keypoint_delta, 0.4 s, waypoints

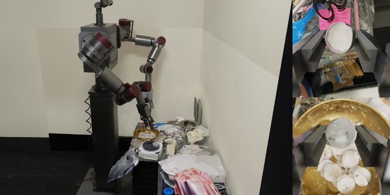R 22 871 1787, 25 94 25, 71 -1 -70, 35. L 1 868 1993, -5 98 -21, -97 0 23, 37. Camera 955, 0 34 94, 100 0 0

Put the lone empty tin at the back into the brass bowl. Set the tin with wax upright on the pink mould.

R493503503502499497496499504 L501504499506500500495500502
